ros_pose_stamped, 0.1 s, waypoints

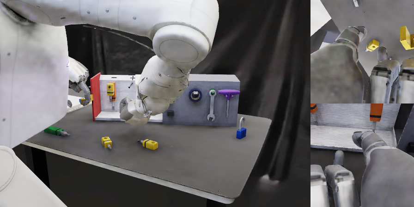R 412 -160 84, 79 62 1, 42 -55 72, 28, tips -44 -81 196, -41 -116 195, -23 -77 97, -3 -80 91, 15 -86 82. L 288 0 106, -10 -15 -98, 51 -85 8, 36, tips -45 76 198, -43 120 198, -20 77 100, 0 78 93, 19 82 85. Camera -416 -695 397, 84 46 -29, 48 -87 0
right_pose: {position: {x: 0.4116, y: -0.1596, z: 0.0837}, orientation: {x: 0.523, y: 0.472, z: 0.708, w: 0.049}}
right_gripper: {position: 0.0279}
right_thumb: {thumb_x: -0.0435, thumb_y: -0.0814, thumb_z: 0.1963}
right_index: {index_x: -0.0407, index_y: -0.1159, index_z: 0.1952}
right_middle: {middle_x: -0.0230, middle_y: -0.0774, middle_z: 0.0974}
right_ring: {ring_x: -0.0028, ring_y: -0.0797, ring_z: 0.0909}
right_little: {little_x: 0.0150, little_y: -0.0864, little_z: 0.0816}
left_pose: {position: {x: 0.2878, y: -0.0003, z: 0.1056}, orientation: {x: 0.961, y: 0.263, z: -0.067, w: 0.060}}
left_gripper: {position: 0.0361}
left_thumb: {thumb_x: -0.0447, thumb_y: 0.0765, thumb_z: 0.1984}
left_index: {index_x: -0.0427, index_y: 0.1197, index_z: 0.1981}
left_middle: {middle_x: -0.0203, middle_y: 0.0766, middle_z: 0.0998}
left_ring: {ring_x: 0.0001, ring_y: 0.0784, ring_z: 0.0934}
left_little: {little_x: 0.0193, little_y: 0.0824, little_z: 0.0851}

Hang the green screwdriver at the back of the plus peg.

right_pose: {position: {x: 0.4115, y: -0.1600, z: 0.0837}, orientation: {x: 0.528, y: 0.467, z: 0.707, w: 0.048}}
right_gripper: {position: 0.0267}
right_thumb: {thumb_x: -0.0436, thumb_y: -0.0813, thumb_z: 0.1964}
right_index: {index_x: -0.0408, index_y: -0.1162, index_z: 0.1953}
right_middle: {middle_x: -0.0229, middle_y: -0.0773, middle_z: 0.0975}
right_little: {little_x: 0.0149, little_y: -0.0865, little_z: 0.0815}
left_pose: {position: {x: 0.2476, y: 0.0808, z: 0.0537}, orientation: {x: 0.788, y: 0.530, z: -0.251, w: 0.186}}
left_gripper: {position: 0.0394}
left_thumb: {thumb_x: -0.0442, thumb_y: 0.0775, thumb_z: 0.1981}
left_index: {index_x: -0.0426, index_y: 0.1195, index_z: 0.1981}
